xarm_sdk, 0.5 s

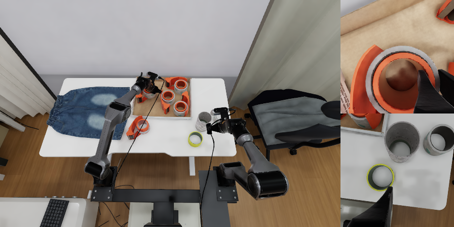R 219 -280 203, 36 5 -93, 13 -99 0, 99. L 561 82 62, 39 -18 -90, -42 -91 0, 18. Camera -163 -19 1061, 48 -1 -88, 0 -100 1
right.set_servo_cartesian([219.5, -279.7, 202.7, -179.7, -21.4, 7.4])
right.set_gripper_position(846)
left.set_servo_cartesian([560.5, 82.0, 61.7, -179.9, -25.3, -24.6])
left.set_gripper_position(158)

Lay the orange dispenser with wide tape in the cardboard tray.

right.set_servo_cartesian([247.7, -254.3, 211.1, -179.6, -22.2, 13.3])
right.set_gripper_position(810)
left.set_servo_cartesian([560.8, 81.9, 61.1, -179.9, -25.4, -24.6])
left.set_gripper_position(322)
